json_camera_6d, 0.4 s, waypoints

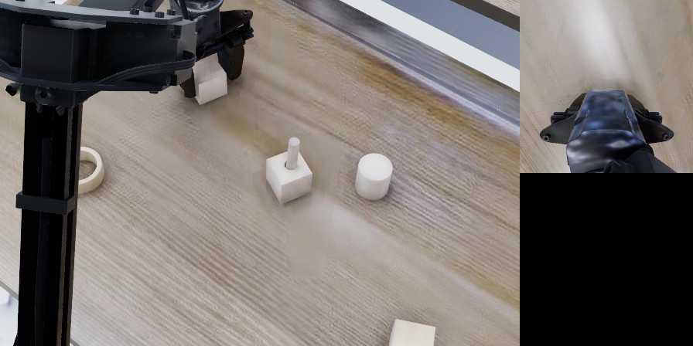R -50 -95 758, 1 57 82, 86 -42 28, 36. Camera 584, 0 -58 -81
{"arm": {"position": [-0.050, -0.095, 0.758], "rotation": [-0.504, -0.710, 0.492, 0.864, -0.418, 0.281], "gripper": 0.036}}

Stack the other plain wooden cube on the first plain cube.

{"arm": {"position": [-0.051, -0.093, 0.757], "rotation": [-0.511, -0.706, 0.490, 0.859, -0.418, 0.294], "gripper": 0.000}}
